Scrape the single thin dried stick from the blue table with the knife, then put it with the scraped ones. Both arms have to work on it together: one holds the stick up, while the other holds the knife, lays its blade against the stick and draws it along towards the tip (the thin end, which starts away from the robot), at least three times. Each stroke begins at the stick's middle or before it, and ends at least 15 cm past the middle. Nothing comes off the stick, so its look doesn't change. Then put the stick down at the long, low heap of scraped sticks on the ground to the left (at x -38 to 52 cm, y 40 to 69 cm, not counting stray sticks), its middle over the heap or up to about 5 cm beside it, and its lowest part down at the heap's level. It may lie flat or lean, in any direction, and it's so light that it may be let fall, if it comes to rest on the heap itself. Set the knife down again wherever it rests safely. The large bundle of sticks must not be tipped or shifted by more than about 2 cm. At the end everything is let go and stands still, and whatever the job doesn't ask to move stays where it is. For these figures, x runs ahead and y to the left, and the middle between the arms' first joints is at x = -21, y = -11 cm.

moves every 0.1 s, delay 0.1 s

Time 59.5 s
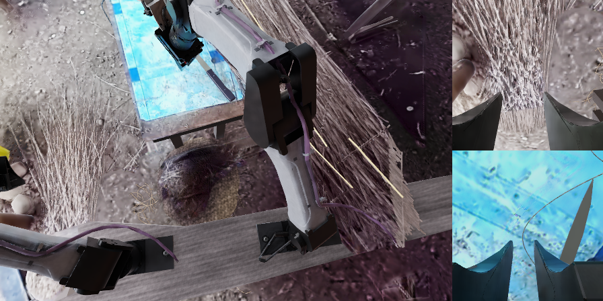C573 R476630356465588532568501573023 L341681279497591541599498512045

hold
hold
hold
hold
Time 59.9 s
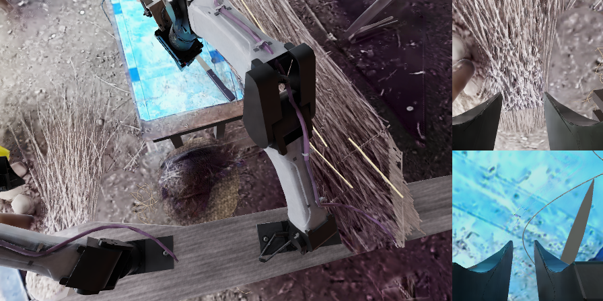C573 R477630356466588532569500572023 L341681279497591541599498512045

hold
R500502500500500500495
R500504500500500500495
R500507500
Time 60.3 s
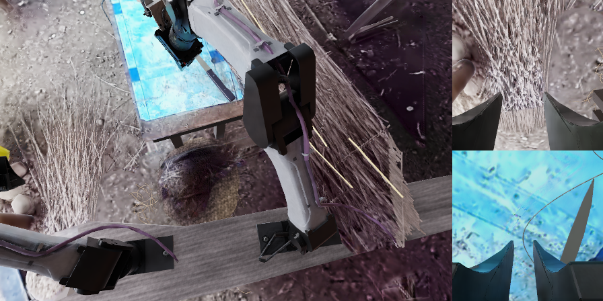C573 R476630356465588533569500572019 L341681279497591541599498512045

R501509499
R502511497
R503514495
R504516495497500498500
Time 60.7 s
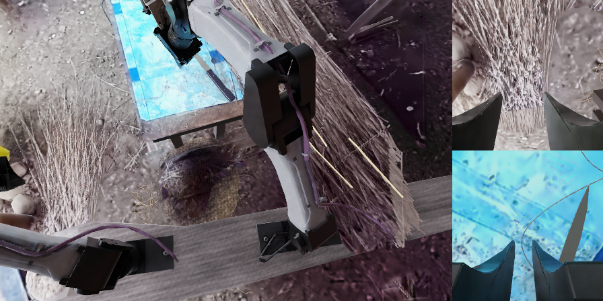C573 R475630358464587535569500572019 L341681279497591541599498512045

R505516493497500498500
R504514494497500498500
R504513493497500498500
R504510495
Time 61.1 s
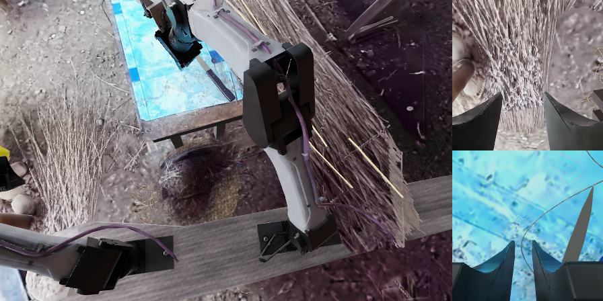C573 R476632357465587534569500572019 L341681279497591541599498512045

R504512494
R504512494
R505512494497500498500
R505513493497500498500
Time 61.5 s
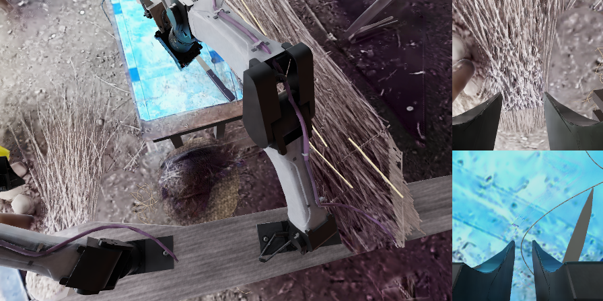C573 R475632358464587535569500572019 L341681279497591541599498512045

R505514493497500498500
R505514493497500498490
R500500500500500500490
R500500500500500500495
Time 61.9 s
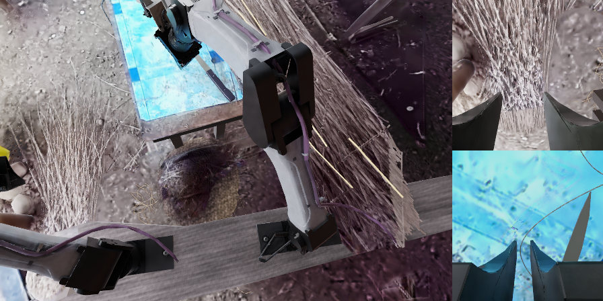C573 R475632358464586536569499572008 L341681279497591541599498512045

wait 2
R500502499
R500503499
R500503499500500500491
R500503499499500500491
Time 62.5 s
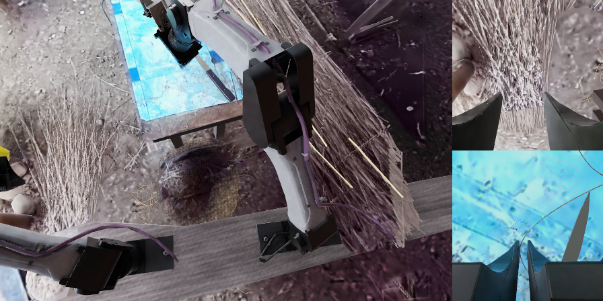C573 R475632359464586536569499572002 L341681279497591541599498512045

R501503498
R501503498
R501503498
R501503498
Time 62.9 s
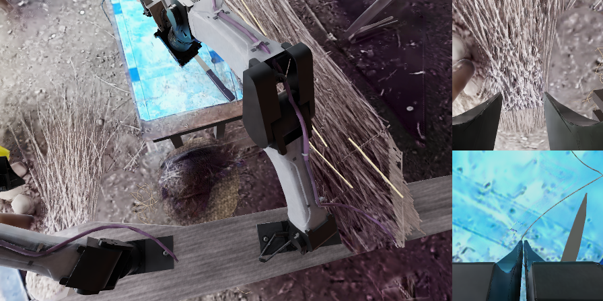C573 R475632359463586537570499572001 L341681279497591541599498512045

R501503498
R500503496499498500499
R500503495
R499503492499495499499
R498503490499494499499
R498503487499492500499
R497503485499490500499
R496504482498489499499
R496504480498488499499
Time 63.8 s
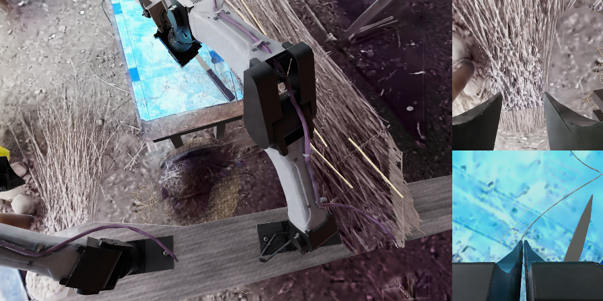C573 R474632358462585536566498575001 L341681279497591541599498512045

R496503480498489499499
R496503480498489500499
R496503481497491500499
R496503482497492500499
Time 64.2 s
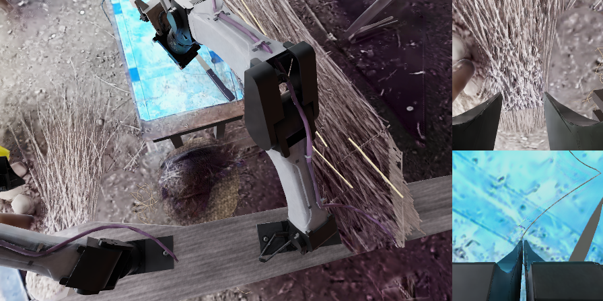C573 R474632356460585534561498579001 L341681279497591541599498512045

R496503483497493500499
R497503484497494500499
R497503484497495500499
R497503484497495500499
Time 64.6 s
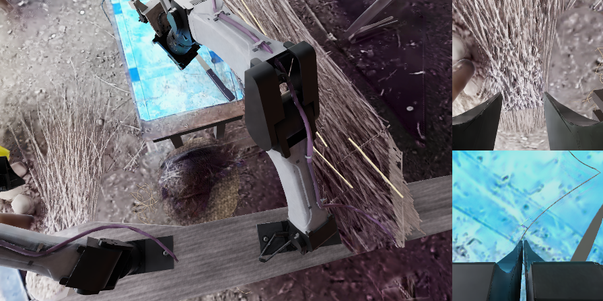C573 R474632356459585533560497580001 L341681279497591541599498512045

R497503484497495500499
R498503488497496500499
R499503493
R500503496
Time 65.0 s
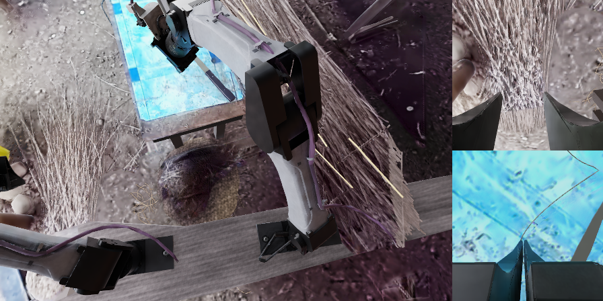C573 R473632353458585531557499582001 L341681279497591541599498512045

R500503496
R500502497
R501503497
R500502498
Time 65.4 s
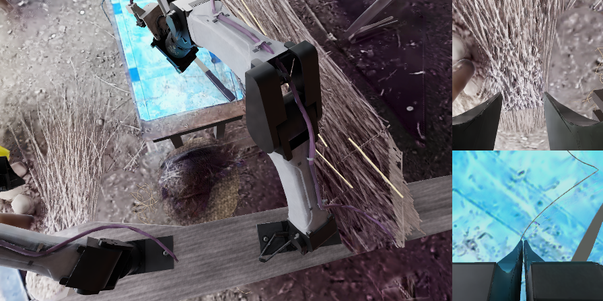C573 R473632353457585530556499583001 L341681279497591541599498512045

R500502499
R501502499
hold
R500502500500503500500
R501502500500505500500
R502503500499507499500
